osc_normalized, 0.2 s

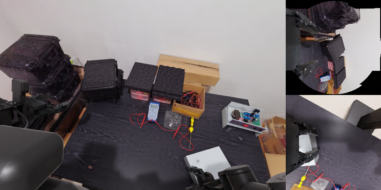R 205 -472 40, 19 24 -95, 88 38 27, 65. L 369 225 327, 81 -11 -58, -15 -99 -2, 108. Camera 89 -242 861, 58 13 -81, 21 -98 0

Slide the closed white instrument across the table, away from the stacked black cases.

[-0.008, 0.008, 0.026, -0.003, -0.001, -0.004, -0.18, 0.031, -0.026, -0.007, 0.032, -0.024, -0.065, -1.00]
